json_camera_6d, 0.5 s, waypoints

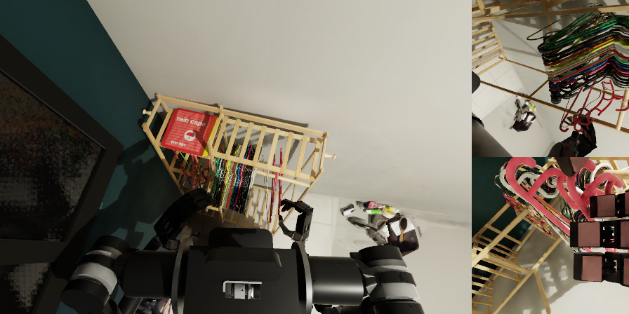R 233 278 1193, -67 -59 -46, 23 -75 62, 28, tips -24 92 161, -27 141 168, -41 136 122, -38 155 96. L -169 310 1068, 97 17 -20, -25 84 -48, 117, tips -31 -93 163, 55 -218 211, 50 -244 186, 48 -261 153. Camera 1368, -1 -38 -93
{"right": {"position": [0.233, 0.278, 1.193], "rotation": [0.709, -0.308, -0.634, 0.231, -0.748, 0.622], "gripper": 0.028, "thumb": [-0.024, 0.092, 0.161], "index": [-0.027, 0.141, 0.168], "middle": [-0.041, 0.136, 0.122], "ring": [-0.038, 0.155, 0.096]}, "left": {"position": [-0.169, 0.310, 1.068], "rotation": [-0.086, -0.513, -0.854, -0.248, 0.841, -0.480], "gripper": 0.117, "thumb": [-0.031, -0.093, 0.163], "index": [0.055, -0.218, 0.211], "middle": [0.050, -0.244, 0.186], "ring": [0.048, -0.261, 0.153]}}

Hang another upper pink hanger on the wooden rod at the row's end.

{"right": {"position": [0.229, 0.304, 1.188], "rotation": [0.709, -0.294, -0.641, 0.232, -0.762, 0.605], "gripper": 0.026, "thumb": [-0.025, 0.092, 0.162], "index": [-0.028, 0.141, 0.168], "middle": [-0.041, 0.136, 0.122], "ring": [-0.038, 0.155, 0.096]}, "left": {"position": [-0.169, 0.310, 1.068], "rotation": [-0.086, -0.513, -0.854, -0.248, 0.842, -0.480], "gripper": 0.117, "thumb": [-0.031, -0.093, 0.163], "index": [0.055, -0.218, 0.211], "middle": [0.050, -0.244, 0.186], "ring": [0.048, -0.261, 0.153]}}
